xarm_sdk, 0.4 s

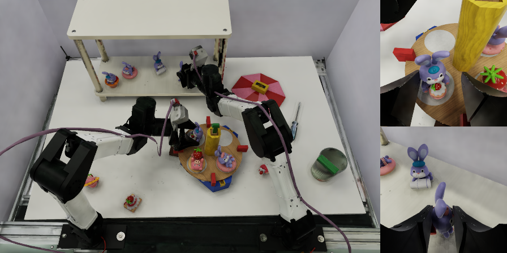R 583 38 112, 80 59 -11, 58 -81 -8, 28. L 302 -8 121, 11 -97 -22, -99 -12 1, 59. Camera -178 -6 942, 53 1 -85, 1 -100 -1
right.set_servo_cartesian([583.5, 38.0, 112.0, -144.1, -82.0, 0.1])
right.set_gripper_position(286)
left.set_servo_cartesian([301.7, -8.1, 120.6, 176.9, -77.3, -80.4])
left.set_gripper_position(604)

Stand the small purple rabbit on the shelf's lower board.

right.set_servo_cartesian([581.9, 31.1, 101.2, -146.5, -80.6, 2.6])
right.set_gripper_position(716)
left.set_servo_cartesian([315.9, -24.3, 122.0, 181.0, -78.0, -82.9])
left.set_gripper_position(609)
